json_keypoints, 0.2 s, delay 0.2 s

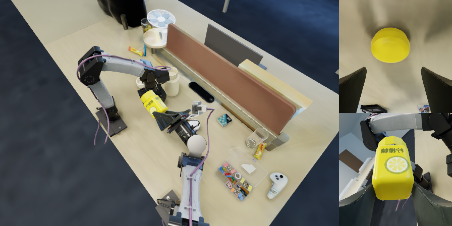R 146 11 324, 0 97 25, 69 18 -70, 54. L 231 202 64, 0 -2 -100, 97 -24 0, 87. Camera -23 -273 877, 30 41 -86, 79 -61 -1
{"right": {"points": [145.7, -105.5, 294.4, 120.5, 4.1, 350.3, 171.2, 17.3, 298.6]}, "left": {"points": [231.9, 204.0, 183.9, 283.1, 189.3, 63.9, 179.6, 214.7, 64.0]}}

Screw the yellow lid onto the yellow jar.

{"right": {"points": [145.8, -105.5, 294.4, 134.7, 7.8, 335.7, 156.9, 13.7, 313.0]}, "left": {"points": [227.0, 208.1, 150.3, 275.9, 200.3, 28.6, 172.6, 226.5, 32.2]}}
